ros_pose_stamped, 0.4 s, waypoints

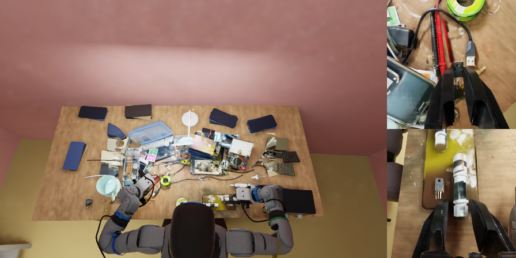R 173 -183 18, -6 67 -74, 100 6 -2, 24. L 189 218 55, 28 -29 -92, -72 -70 0, 10. Camera 11 16 1092, 43 1 -90, 4 -100 1
right_pose: {position: {x: 0.1732, y: -0.1834, z: 0.0180}, orientation: {x: -0.643, y: -0.675, z: -0.240, w: 0.271}}
right_gripper: {position: 0.0244}
left_pose: {position: {x: 0.1890, y: 0.2177, z: 0.0546}, orientation: {x: 0.902, y: -0.380, z: 0.187, w: 0.079}}
left_gripper: {position: 0.0097}

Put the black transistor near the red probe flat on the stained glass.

right_pose: {position: {x: 0.1854, y: -0.1926, z: 0.0977}, orientation: {x: -0.671, y: -0.651, z: -0.248, w: 0.253}}
right_gripper: {position: 0.0699}
left_pose: {position: {x: 0.2031, y: 0.1328, z: 0.0627}, orientation: {x: 0.843, y: -0.498, z: 0.172, w: 0.105}}
left_gripper: {position: 0.0000}
